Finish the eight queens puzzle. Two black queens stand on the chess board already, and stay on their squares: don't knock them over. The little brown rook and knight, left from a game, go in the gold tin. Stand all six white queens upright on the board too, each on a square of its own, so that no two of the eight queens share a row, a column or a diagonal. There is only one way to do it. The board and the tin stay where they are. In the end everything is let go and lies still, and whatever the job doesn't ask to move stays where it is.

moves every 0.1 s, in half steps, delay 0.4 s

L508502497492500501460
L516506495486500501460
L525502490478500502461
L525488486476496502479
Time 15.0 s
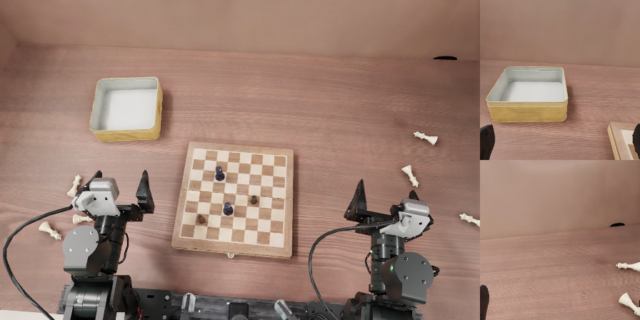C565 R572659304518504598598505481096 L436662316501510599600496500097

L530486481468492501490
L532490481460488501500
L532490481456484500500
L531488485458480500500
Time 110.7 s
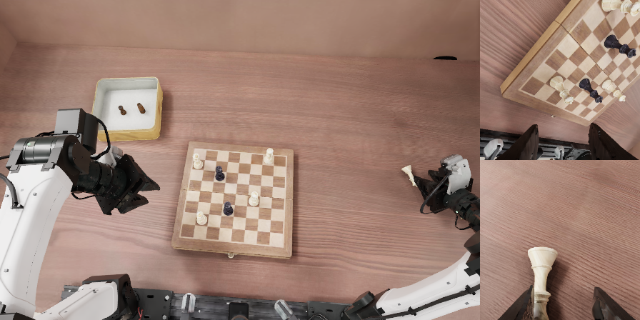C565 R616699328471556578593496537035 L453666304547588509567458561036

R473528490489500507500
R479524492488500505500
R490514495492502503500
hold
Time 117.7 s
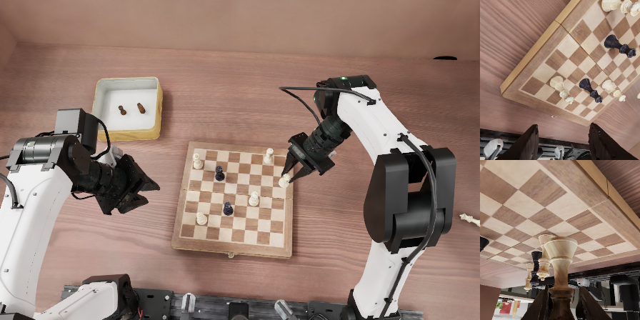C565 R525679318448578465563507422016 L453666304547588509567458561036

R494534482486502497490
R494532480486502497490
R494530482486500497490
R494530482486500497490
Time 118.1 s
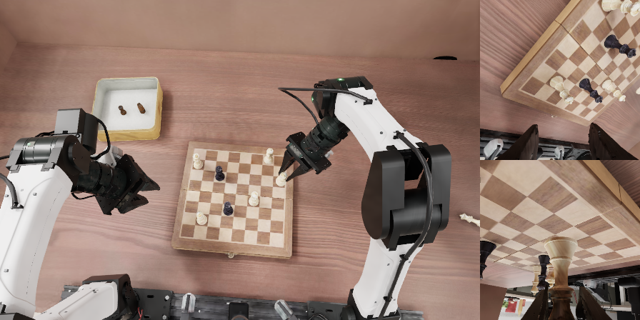C565 R524680319447578466561508421016 L453666304547588509567458561036

R497524486490500497490
R499516492494502499490
R500506496
hold
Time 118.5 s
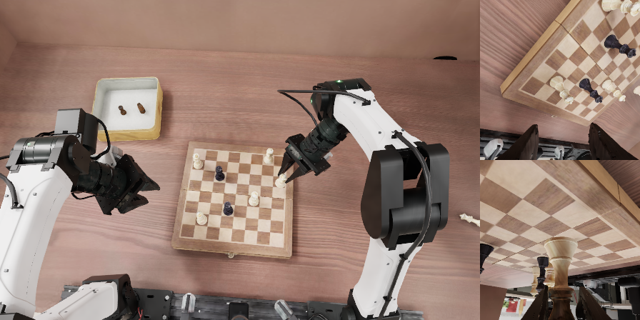C565 R524682318447577464561505421016 L453666304547588509567458561036

hold
hold
R500508498498498498490
R500514498
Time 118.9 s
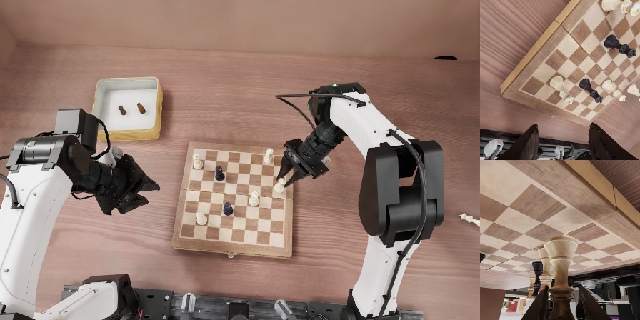C565 R523684317448577463561503421016 L453666304547588509567458561036

R500520496498500496490
R502518496497500494490
R504516496497500494490
R504516498
R506516497
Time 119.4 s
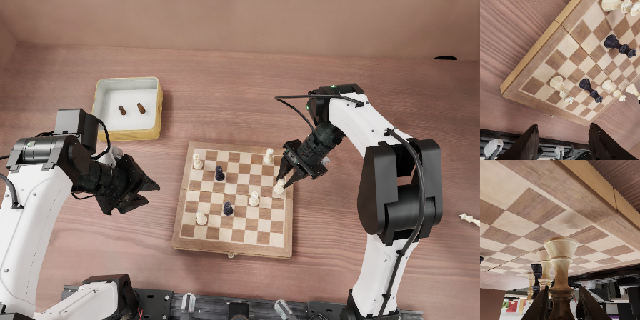C565 R523686317448576462561502421016 L453666304547588509567458561036

R506512497
R506506497
R506504499
R506504499
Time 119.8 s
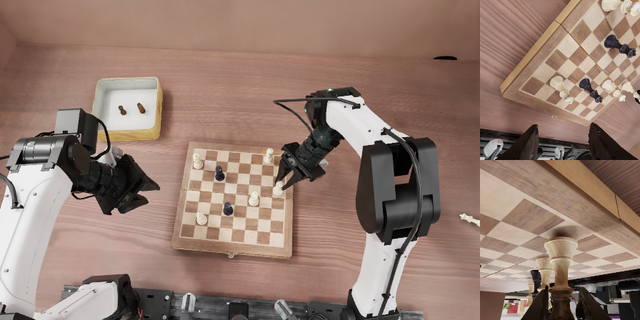C565 R523688316448576461560501420016 L453666304547588509567458561036

R506504499
R504504500
R504502500
hold
hold
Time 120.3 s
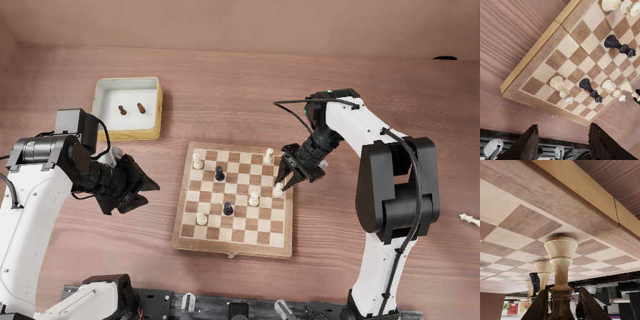C565 R523689316449577461561500420016 L453666304547588509567458561036

R500500500500500500520
R500500500500500500520
R500500500500500500514
hold
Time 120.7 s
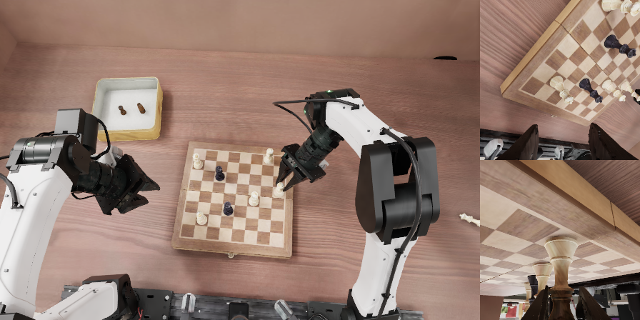C565 R523689316450577461561499421016 L453666304547588509567458561036

R502482502
R504464504
R507438509
R510418523508500501500
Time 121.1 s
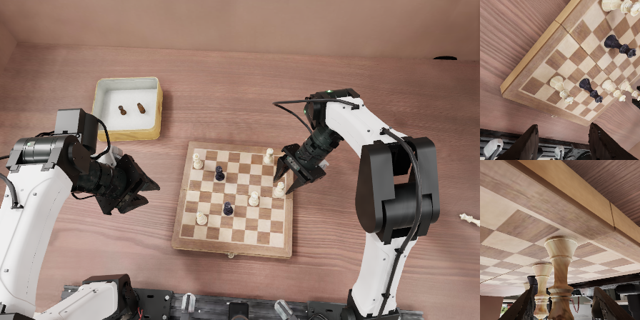C565 R523689316450577461561499421035 L453666304547588509567458561036

R524422526512504497500
R536430525515506491500
R562452519516510481500
R580464515518516472500
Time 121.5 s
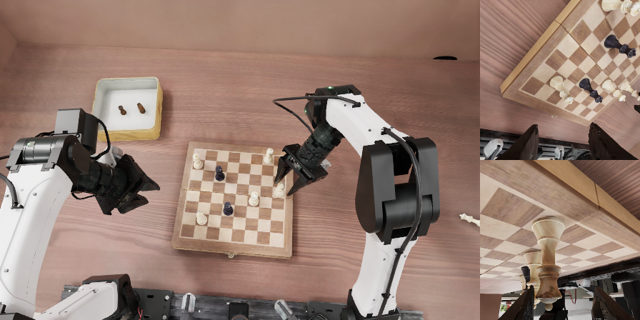C565 R524683315451575456561494421035 L453666304547588509567458561036

R601478509517522462500
R616490500514526455500
R638502492511532443500
R654506489510534435500
